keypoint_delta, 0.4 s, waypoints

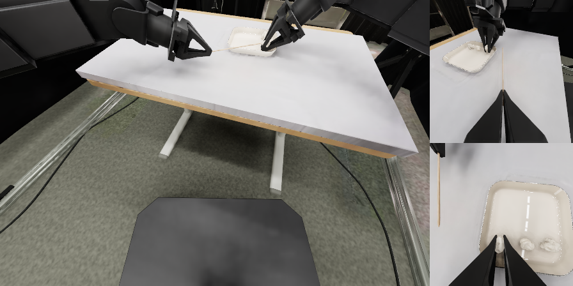R 155 208 464, -60 80 7, 13 1 99, 11. L -18 180 377, 88 44 15, 17 -1 -99, 1. Base. Camera 226, 1 86 51, 100 -1 0

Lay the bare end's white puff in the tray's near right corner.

R501500502501501507501501498 L500500500499500504501500495 B500500500
